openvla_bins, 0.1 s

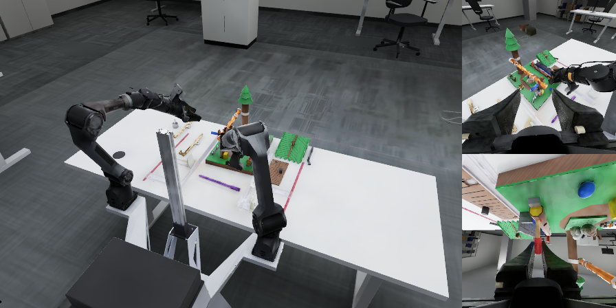R 87 -23 1352, 51 2 86, -81 -31 49, 12. L -147 -163 1249, 77 19 60, 42 57 -71, 58. Camera 926, -1 -78 -62

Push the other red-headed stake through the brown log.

128 131 129 128 128 128 0 128 128 128 128 128 128 150
